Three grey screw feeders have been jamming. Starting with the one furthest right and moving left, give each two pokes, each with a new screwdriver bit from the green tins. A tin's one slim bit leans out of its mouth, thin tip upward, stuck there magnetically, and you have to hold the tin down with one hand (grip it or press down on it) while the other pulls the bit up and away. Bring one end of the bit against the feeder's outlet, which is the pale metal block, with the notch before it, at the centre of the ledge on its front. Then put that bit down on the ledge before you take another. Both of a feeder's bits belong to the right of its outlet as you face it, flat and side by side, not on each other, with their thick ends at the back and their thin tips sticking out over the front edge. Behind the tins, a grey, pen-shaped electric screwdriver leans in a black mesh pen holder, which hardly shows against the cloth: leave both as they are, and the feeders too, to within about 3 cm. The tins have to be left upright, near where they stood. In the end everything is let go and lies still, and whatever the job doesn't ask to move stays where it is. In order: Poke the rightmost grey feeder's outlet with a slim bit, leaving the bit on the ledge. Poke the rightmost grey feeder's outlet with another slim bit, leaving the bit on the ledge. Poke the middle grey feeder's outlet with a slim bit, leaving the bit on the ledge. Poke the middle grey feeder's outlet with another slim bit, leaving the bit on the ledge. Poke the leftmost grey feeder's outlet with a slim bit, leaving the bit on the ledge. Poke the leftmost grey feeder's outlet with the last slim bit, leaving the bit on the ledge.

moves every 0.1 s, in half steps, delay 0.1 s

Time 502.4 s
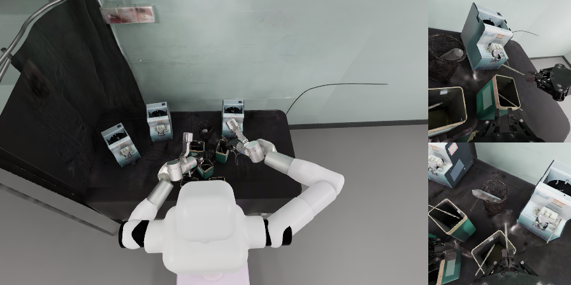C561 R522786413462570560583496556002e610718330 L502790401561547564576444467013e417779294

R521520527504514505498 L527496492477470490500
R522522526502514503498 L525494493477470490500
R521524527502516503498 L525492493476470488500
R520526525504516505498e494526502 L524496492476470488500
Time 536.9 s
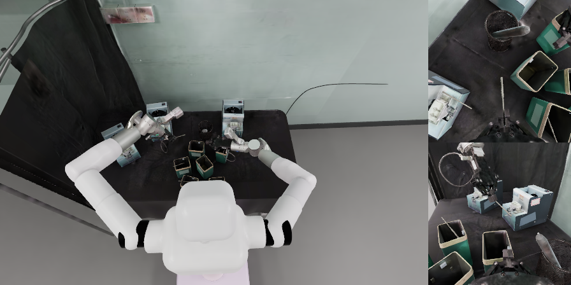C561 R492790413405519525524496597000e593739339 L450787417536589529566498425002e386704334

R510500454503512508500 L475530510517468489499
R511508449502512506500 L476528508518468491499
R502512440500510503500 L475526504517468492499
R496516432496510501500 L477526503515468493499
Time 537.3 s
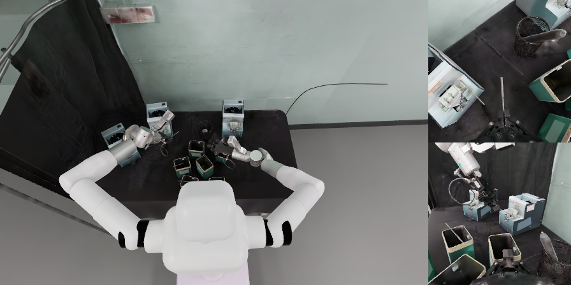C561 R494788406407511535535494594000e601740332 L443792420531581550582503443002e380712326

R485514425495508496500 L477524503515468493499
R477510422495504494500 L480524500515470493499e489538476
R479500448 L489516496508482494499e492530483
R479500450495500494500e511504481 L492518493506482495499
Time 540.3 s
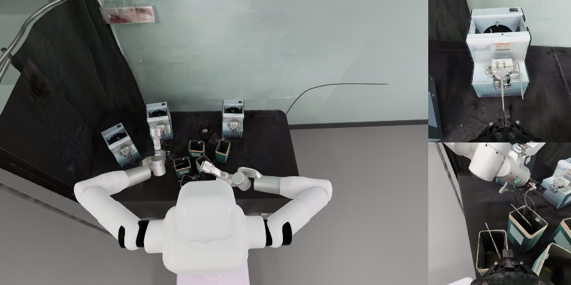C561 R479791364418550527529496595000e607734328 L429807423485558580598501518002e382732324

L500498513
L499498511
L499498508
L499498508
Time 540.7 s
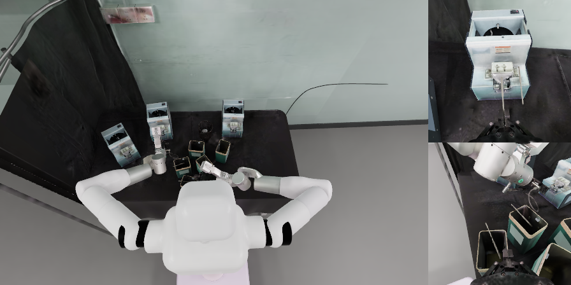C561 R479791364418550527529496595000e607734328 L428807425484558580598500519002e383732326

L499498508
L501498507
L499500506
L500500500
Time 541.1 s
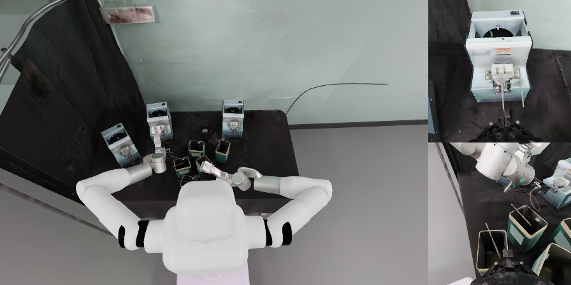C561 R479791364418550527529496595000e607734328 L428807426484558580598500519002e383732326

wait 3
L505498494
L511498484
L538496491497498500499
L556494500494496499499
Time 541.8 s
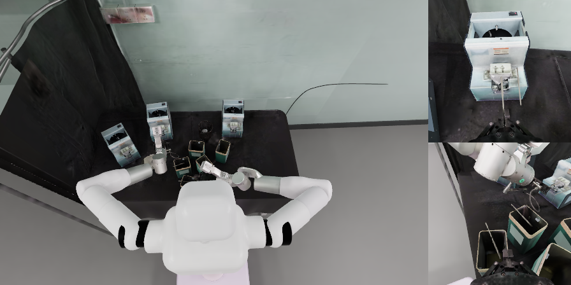C561 R479791364418550527529496595000e607734328 L430807425483558580598501520002e384733327

L560492509
L537494522496496498499
L522500528494494499499
L519496531
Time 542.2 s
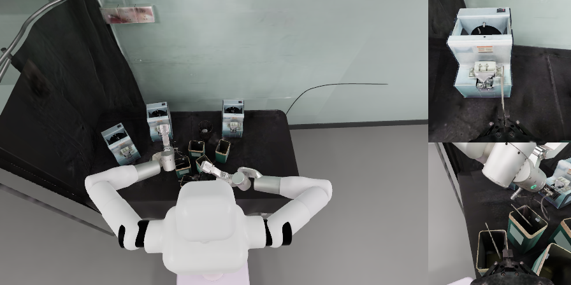C561 R479791364418550527529496595000e607734328 L439806427482561577597501522002e390734332

L512500519499498498499
L504502515
L501502517
L498502517498498501499
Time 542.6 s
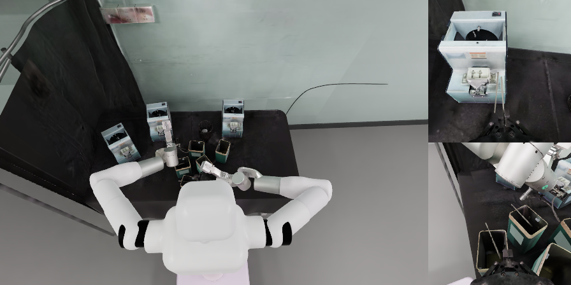C561 R479791364418550527529496595000e607734328 L441806430481562577597500524002e393735335

L499500516
L499500516
L498502514
L499502511497498500499
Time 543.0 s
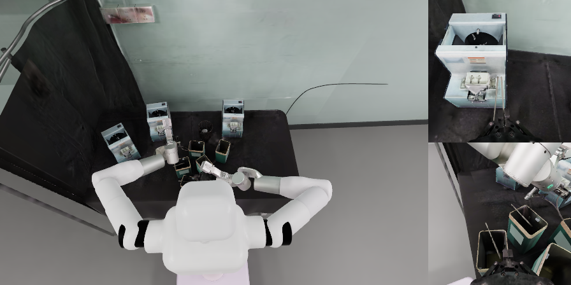C561 R479791364418550527529496595000e607734328 L440807434480562576597501524002e395735336

L501500507
L501496504
hold
hold
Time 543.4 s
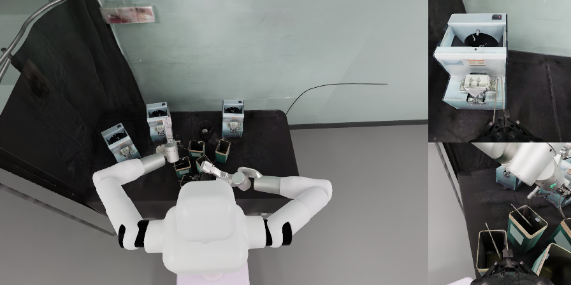C561 R479791364418550527529496595000e607734328 L440807435480563575597501525002e396735337

hold
L500506500
L498512501
L498516501500502500499
L500512500
L499514498
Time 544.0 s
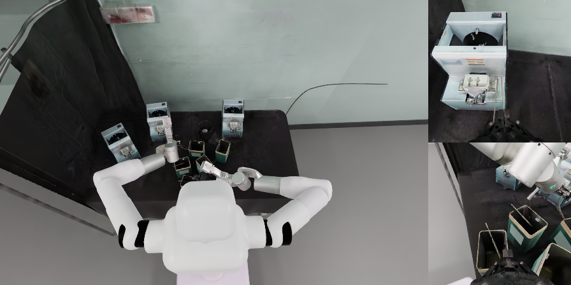C561 R479791364418550527529496595000e607734328 L440808436480563575597501525002e396735337

L502516499
L500514497
L502506499500500500514
L500506497500500500508
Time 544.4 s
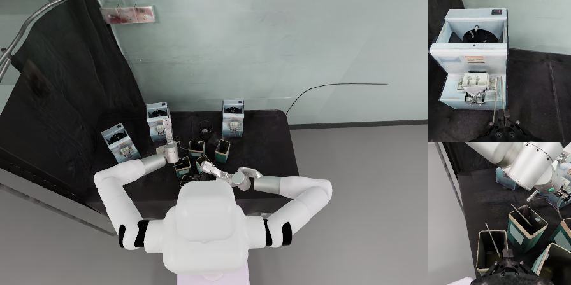C561 R479791364418550527529496595000e607734328 L440810436480562576597501525002e396736337

L500504497
L500504497
hold
hold
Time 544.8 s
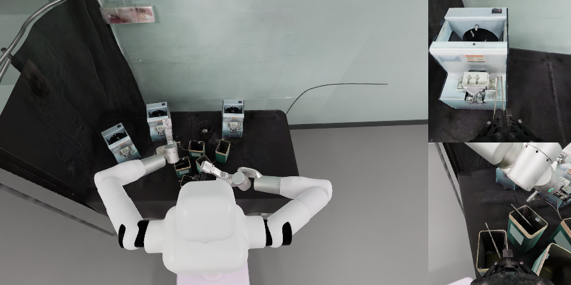C561 R479791364418550527529496595000e607734328 L440810436480562576597501525009e396736337

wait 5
L504490492
L505482484
L508468474500504500500
L508460468500508500500
L511464466496522501506
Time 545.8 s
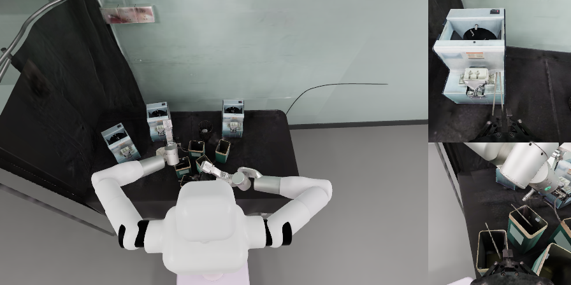C561 R479791364418550527529496595000e607734328 L442807431482563576597501523009e393734335

L513474465493534501506
L509476465493536501500
L511476461492536503500
L512474460492536503500
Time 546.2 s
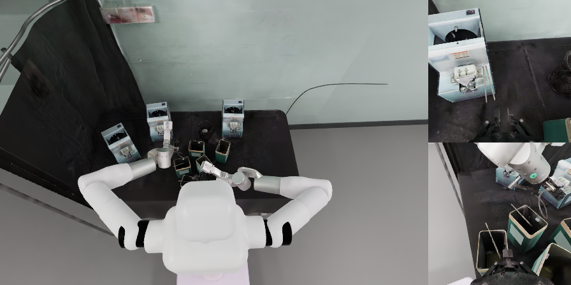C561 R479791364418550527529496595000e607734328 L446802423500567574600501498014e384728329

L514476459493536501500
L512478457493536501500
L512478453492536503500
L513478452492534503500
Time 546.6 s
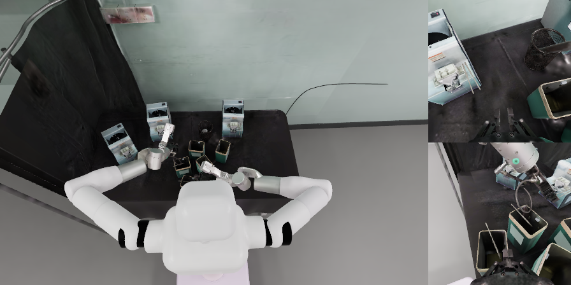C561 R479791364418550527529496595000e607734328 L450798413520571567595501470014e378722322

L515478451492534503500e477486464
L517480447491536502500e481488466
L517480444491534502500
L514480443491534505500
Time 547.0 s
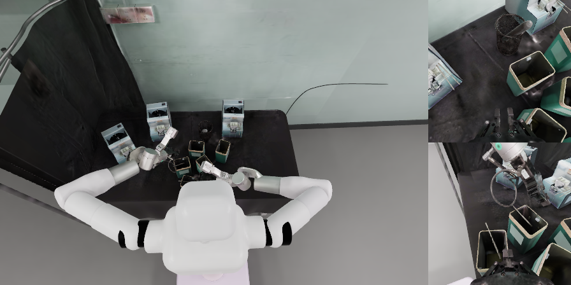C561 R479791364418550527529496595000e607734328 L454795401536576554584500445014e373719315

L516482439488536504500
L515484438489534506500
L514486436491534505500
L513490432488534504500
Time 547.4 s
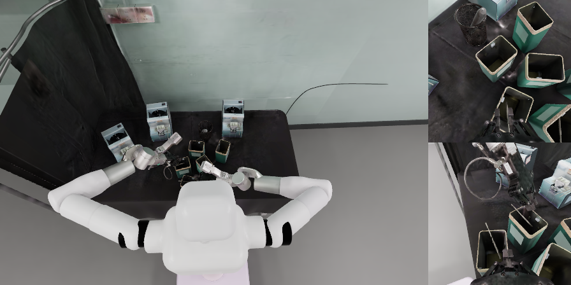C561 R479791364418550527529496595000e607734328 L458792387545581537566497425014e371715312

L508492433489532506500
L506494462495520504500
L506498465494518502500
L506500455491522505500
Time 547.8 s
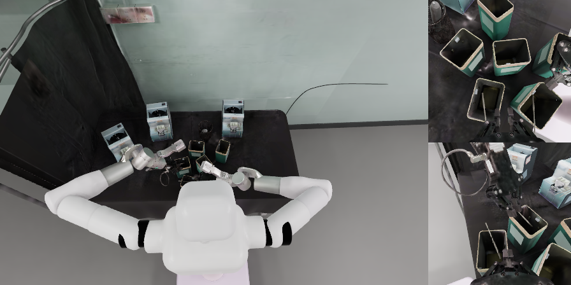C561 R479791364418550527529496595000e607734328 L460791375549584521550493413014e371713310

L504500456492520503500
L503498475497512502500e499506496
L500498480497508502500e499508496
L502500476496510501500
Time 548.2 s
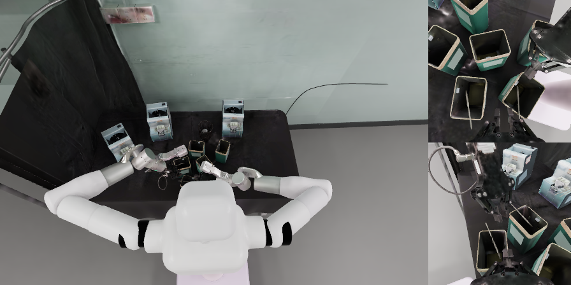C561 R479791364418550527529496595000e607734328 L461791367549586511539490408014e371713310

L501500479497508502500
L501500484497506502500
L500498487498508501500
L500500487498506501500
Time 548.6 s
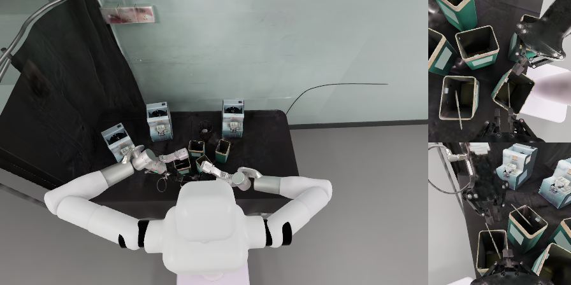C561 R479791364418550527529496595000e607734328 L461791362549587506533488406014e370713310

L500500487498506501500
L499500486498506501500
L499498493
hold
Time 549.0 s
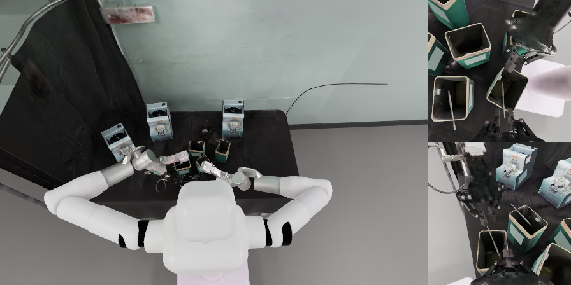C561 R479791364418550527529496595000e607734328 L461792360548588503529487405014e370713310

hold
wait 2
R495514504 L502508499
R492524506500498500500 L503514498498500501500
R494528505 L504518495
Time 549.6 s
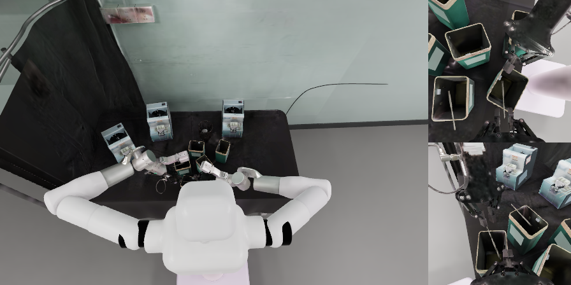C561 R478792364417549527529496596000e606735329 L461792359548588503529487405014e370713310

R495522504 L502514499
R496518501 L502514499
R496516501 L503514500
R498514501 L504516499
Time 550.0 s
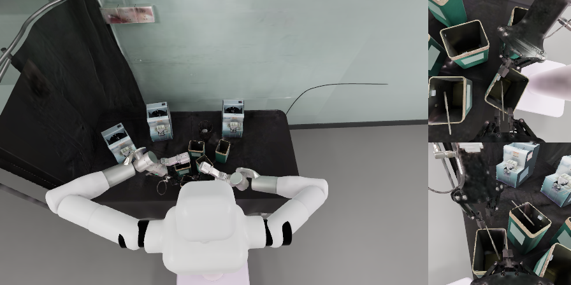C561 R477796365417550527529496596000e605737330 L462795359548588502529486405014e371713311

R498514501 L504516499
R498514501 L504516499
R500512500 L503512500
R503512498 L500506500
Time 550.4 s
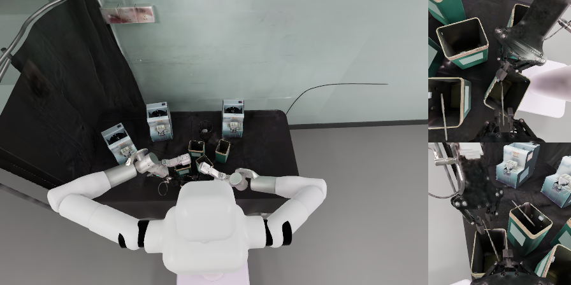C561 R476797365417549527528496596000e604738330 L463797359548588502529486405014e371714312

R503512498
R503512498
R505512496
R505512496
R506512498
R505512496
R505512496 L500500500500500500486
R506512498 L500500500500500500486
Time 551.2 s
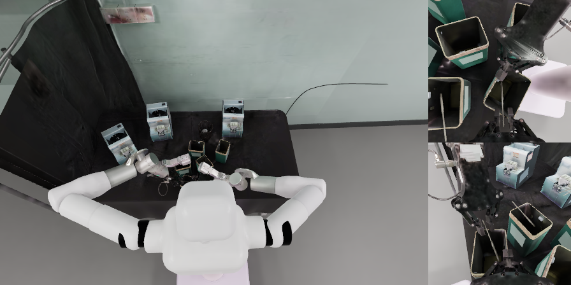C561 R476797365417548527529496596000e603738330 L463798359548588502529486405010e371714312

R506512498 L500500500500500500494
R505512496
R503510498
R506510498
R506510498 L497494500
R505510496 L494490499
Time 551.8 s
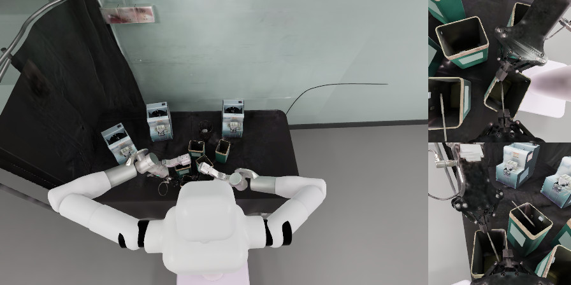C561 R476797365417548527529496596000e603738330 L463798359548588502529486405002e371714312

R505510496 L489480499
R504510499 L483472498
R504510499 L477462500
R506510498 L477458500
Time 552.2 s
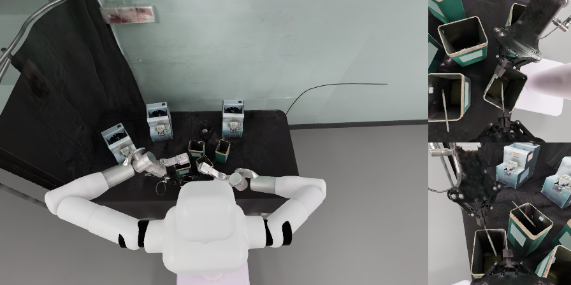C561 R476797365417548527528496596000e603738330 L461795358548588501529486405002e370713310

R506510498 L481466502
R515484496 L477458500
R524458492 L468446497
R515462496 L478460502
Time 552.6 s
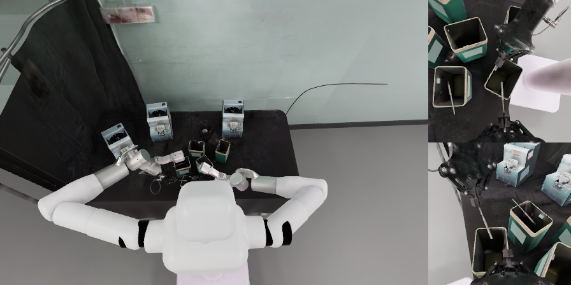C561 R478796364418550526529497596000e605737330 L455786357548588501529485405002e368711304

R502478503 L494484505
R500494503
R500494503
R500494503
R500494503
R500494503
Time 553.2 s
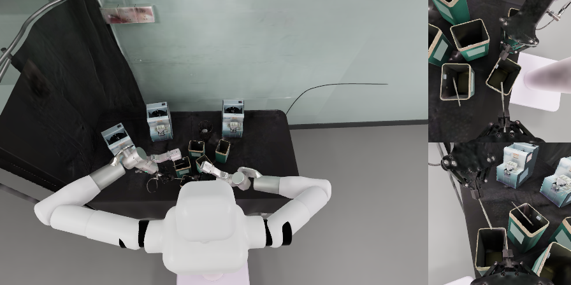C561 R479793364417550526529496596000e607735329 L453783357548588502529486405002e368711301

hold
hold
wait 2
R498498501 L497500510503494498499
R497498502 L496500521508488497499
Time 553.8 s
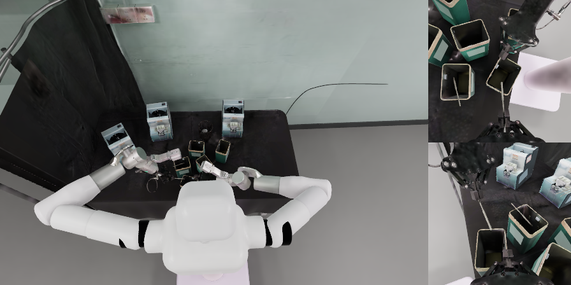C561 R479792364417550527529496596000e607735328 L453783357548588502529486405002e368711301

R494494505 L487502533512480496499
R491494507 L484500541515476493499
R490494510500502500500 L474502545518472494499
R490494513 L471506548519468495499
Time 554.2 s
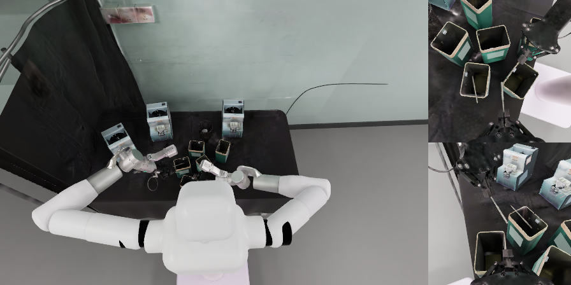C561 R478791365417550527529497596000e606735329 L451782366549585519544495410002e366712296

R490494513500502497500 L469510545518468494499
R491496515 L466512541518470494499
R488498514 L462518539516468495499
R489502516499502498500 L464522535515466493499
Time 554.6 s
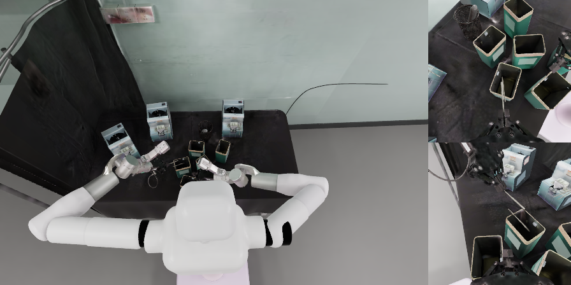C561 R476790367418551527530496595000e604735331 L445783376546579540561504421002e366713289

R490502513 L463526531514466495499
R491500515499502498500 L462530527515468496499
R491502515499504498500 L462530522513468497499
R489502516 L459532516512466496499
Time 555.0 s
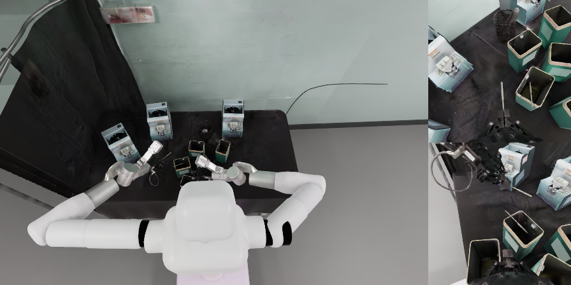C561 R474790370419552528531497595000e602735333 L436787385535570563581512442002e365714286

R490502513500502497500 L458532515512466496499
R491502512 L457534510510466497499
R490500513499502498500 L458534508509466498499
R491502515 L457536503509466498499
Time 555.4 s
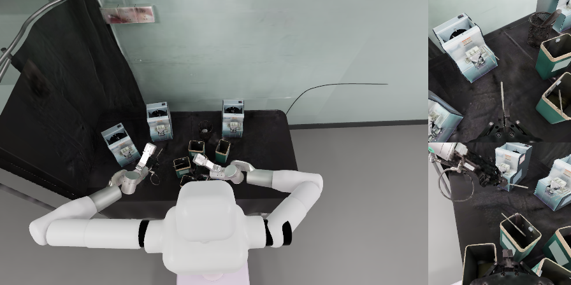C561 R472790372420553529532497595000e600736335 L427792390518562577593515466002e366715287

R491500515499502498500 L456534499510466497499
R493500513499502496500 L456534496508464497499
R490500513 L455534494508464497499
R490500513499502498500 L458530495509466495499
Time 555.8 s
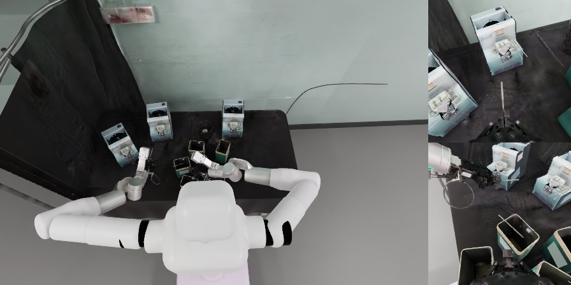C561 R471791374422555529533498594000e598736337 L418796391500556583598514490002e366717291

R493502513 L455532492506466495499
R493500513499502498500 L457530490506466495499
R491500512 L454526490509466495499e509532521
R490500513500502497500 L454524490509466495499e509532518
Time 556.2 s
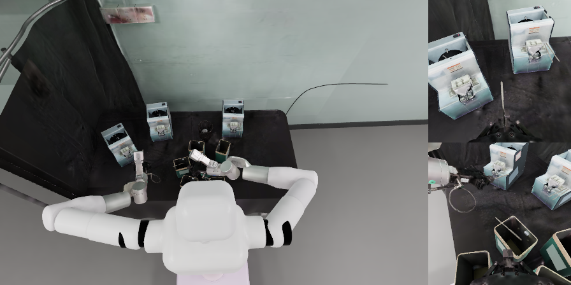C561 R469791376423556529534499594000e596737339 L407801391477549584597510521002e368721298

R495502509 L474518492505480496499
R495500506 L479514493503484498499
R496500508499502498500 L469510493505478496499
R493500508 L472512494505478496499
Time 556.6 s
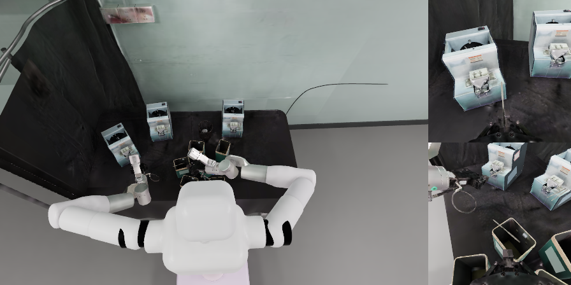C561 R468791378424558530535498594000e594737340 L400803390464546581592506538002e369725301

R495498506 L483508498503488498499
R496500505 L488508497503492498499
R498502507 L484508495504488499499
R496502505 L485508494502488499499
